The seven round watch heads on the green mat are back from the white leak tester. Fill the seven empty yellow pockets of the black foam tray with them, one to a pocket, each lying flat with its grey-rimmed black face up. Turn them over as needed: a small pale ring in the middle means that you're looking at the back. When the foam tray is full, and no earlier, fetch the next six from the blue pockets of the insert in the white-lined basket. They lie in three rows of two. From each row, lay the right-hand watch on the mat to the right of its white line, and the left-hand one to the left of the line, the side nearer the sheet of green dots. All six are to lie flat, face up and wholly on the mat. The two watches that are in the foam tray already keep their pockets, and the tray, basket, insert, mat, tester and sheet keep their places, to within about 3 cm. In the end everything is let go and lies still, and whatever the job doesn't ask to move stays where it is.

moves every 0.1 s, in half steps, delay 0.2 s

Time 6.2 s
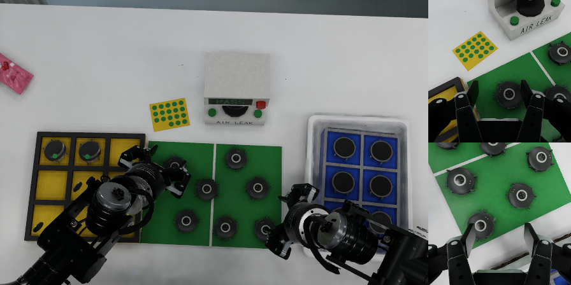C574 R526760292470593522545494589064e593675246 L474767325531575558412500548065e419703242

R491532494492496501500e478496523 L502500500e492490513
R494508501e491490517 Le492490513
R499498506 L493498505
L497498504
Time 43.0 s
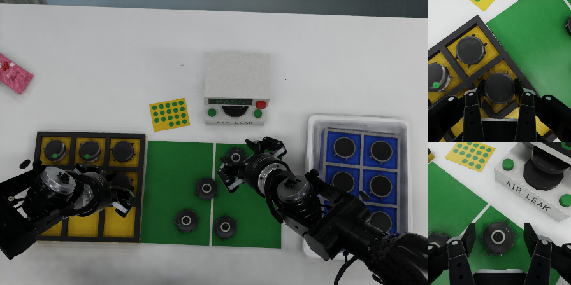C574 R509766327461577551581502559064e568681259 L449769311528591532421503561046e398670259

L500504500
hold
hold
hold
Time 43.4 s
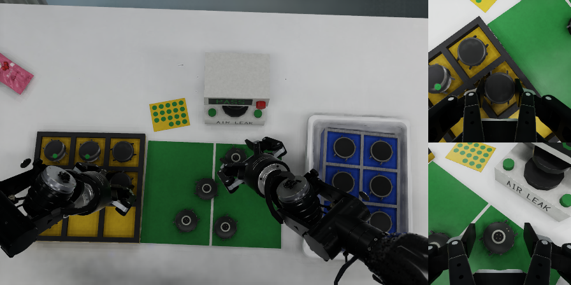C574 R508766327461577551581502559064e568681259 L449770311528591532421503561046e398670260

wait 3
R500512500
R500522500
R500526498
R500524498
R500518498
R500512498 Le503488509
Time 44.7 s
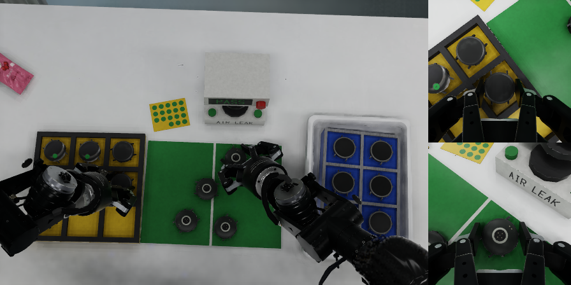C574 R508772327461577551581502559049e564684258 L449770312528591532421503561052e399669261

R508502503500502500483 L501500496
R504502501500502500483
R502478498495502505490 L500484500500500498500
R501456496490504512490 L502470498501500496500
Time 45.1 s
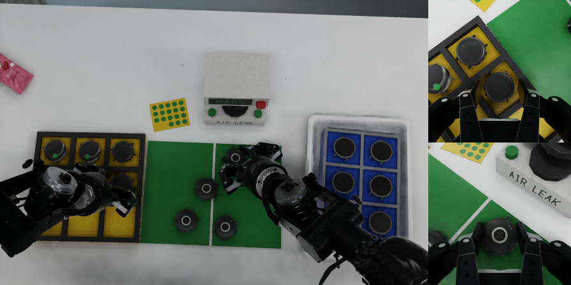C574 R508772327461577551581503559046e566683258 L449770311527591532421502561057e398668260

R500442488480510531490 L516454491509504481500
R500444474470516546490 L530446479516506466500
R506448465466518547490 L533452463515506460507
R505452460466518547490 L535456459517506460507
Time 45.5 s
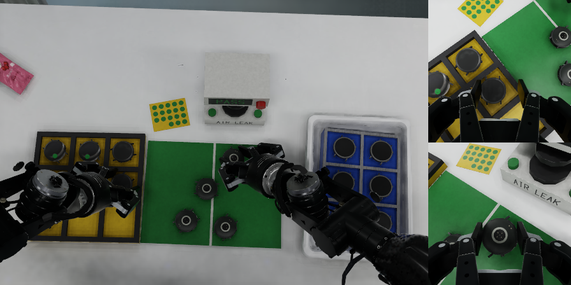C574 R507763324450575543581524553046e572681258 L453762310538585536423508563057e395666258

R502454456465518549490 L540458458517508460505
R502456454465518549490 L542460457515508458500
R500458453465516549490 L544462457515506458500
R498458453465516549490 L546464455515506460500
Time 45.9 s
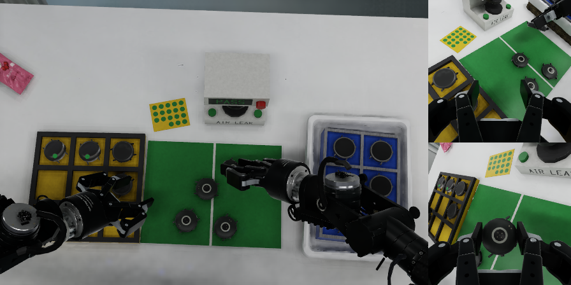C574 R506752315429563533571563531046e583680252 L463752304565563543432522570064e388665249

R498460453465518549490 L552464458515508460500
R496460451463518548490 L555466461515508458500
R494462450463516548490 L557466463515508458500
R494460450465516549490 L559466464515508458500
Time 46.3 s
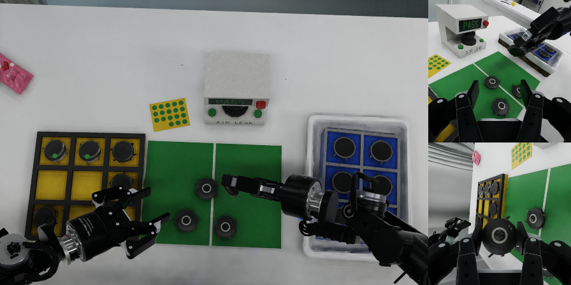C574 R505743305414541529544590503046e589683244 L475743296583534545445531578064e387670244

R492460450463518548490 L562466468515508458500
R488460451463518548490 L564470472515508458500
R480468462468514543490 L561476486514506464500
R476476472473512538490 L558482496512504468500e560574482
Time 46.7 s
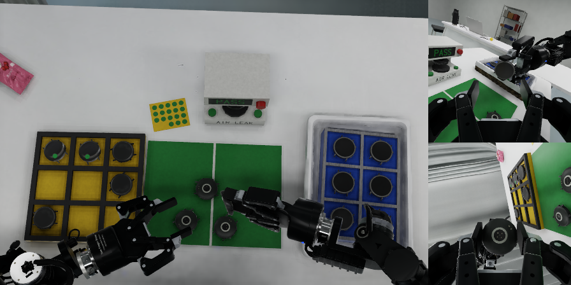C574 R503734296407516532508596474046e592686235 L487734290591501541461535585064e393682242

R482484485486508522490 L550486507505502481500e545552483
R491496492497502506490e491516480 L541498509497500493500
R498498502e492512486 L529496511
R496498499 L523494510
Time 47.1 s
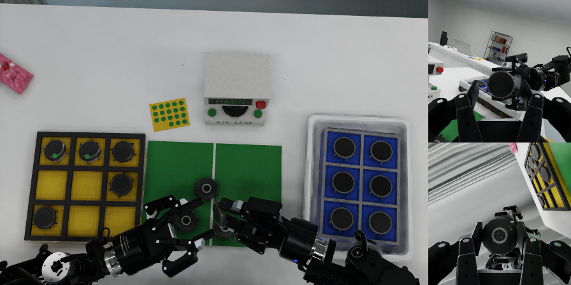C574 R500731291407503537487591461046e591690229 L499730290591482538470536588064e402694241

L513498506502498500465
L506498503500500500465e504506490
L502498500500500500476e500506490
L500500500498498500483
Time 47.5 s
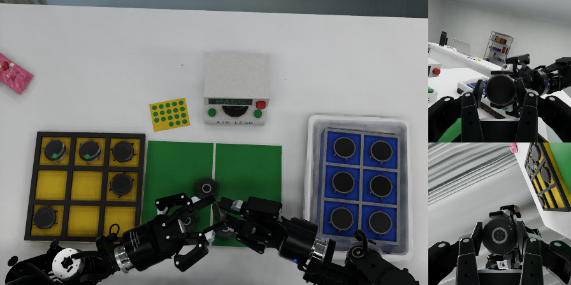C574 R500731291407502538486591460046e590691228 L502730291591482538470535589050e404695241

L500500500498498500483
L500500500500500500483
R498498500500500502519
R498498500500500502519
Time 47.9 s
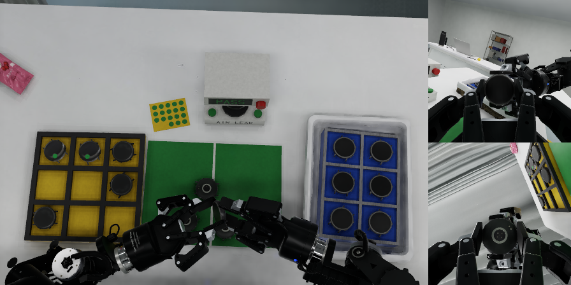C574 R500731291407502538486591460046e590691228 L502730291591482538470535589047e404695240

R500500500500500500514
R504504501
R504504501
R504502503
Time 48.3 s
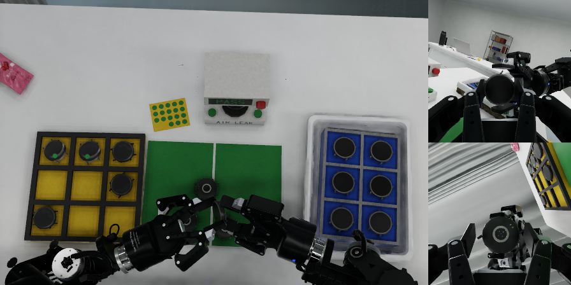C574 R499730291407501537485591460064e590692228 L502730291591482538470535589047e404695240

R504502503
R519502495503498494500 L479506494497498506490
R535502488506494491500 L460512487494498509490
R531516487518484477500 L431532490486494532490
R518530491529476462500 L417546496479490551490
R508534499533474459500 L406546504478488557490e426412483
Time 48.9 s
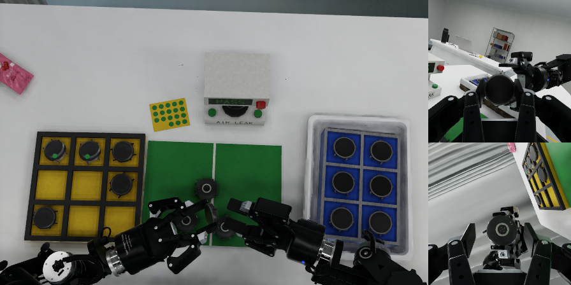C574 R504732288406508532496594466064e593689229 L495733289591494540464537586047e398689238

R502536502533472459500 L410548507478490557490
R497536504531472459500 L412548507478490557490
R497536506531474459500e500468549 L413548509478490555490
R493532503533472459500e498466548 L417548512478490555490
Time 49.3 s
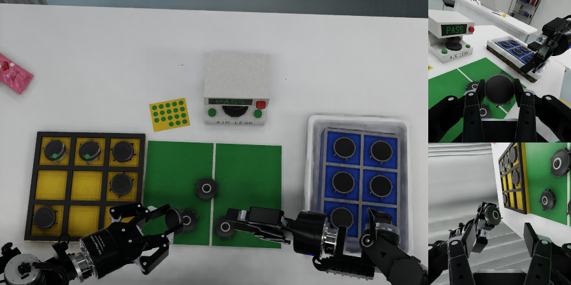C574 R505739288406529519527596488064e594685234 L478743290583534545445533577047e387676237

R495532503534470457500 L419550512478490555490
R493532505533472461500 L427546514479490553490
R487532502533472461500 L431550514479492553490
R486532500531472461500 L451546512482494544490
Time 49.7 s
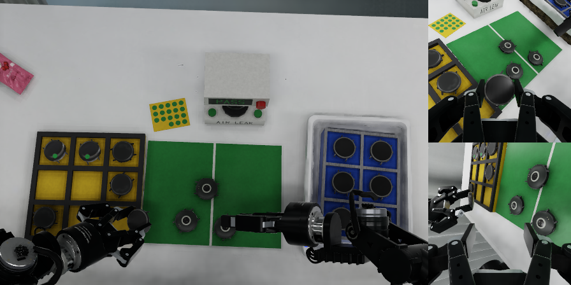C574 R505748289417554511555581518064e593679243 L459755291557572541428519567047e384667240

R484530499531470461500e472482544 L466546510486494536490
R486532502531470461500e468482545 L487540506492498521490
R485530504533470461500 L504532503499500506490
R484530501533470461500 L502522498
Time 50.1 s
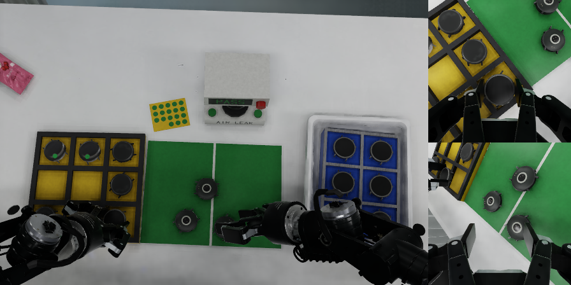C574 R504757289438577512571549550064e587677251 L448766293529590532421503561047e388670247

R482532497531470461500 L499514496e506496511
R484532497529472462500 L498510498e504492513
R485534495527472464500e439500534 L497504506
R487518494516482480500e459496523 L499502504
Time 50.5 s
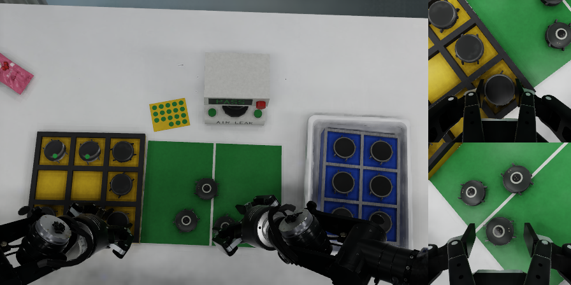C574 R504764290460589522568513572064e579677257 L448770292528590532421503561046e390672249

R488500500505494497500
hold
hold
hold
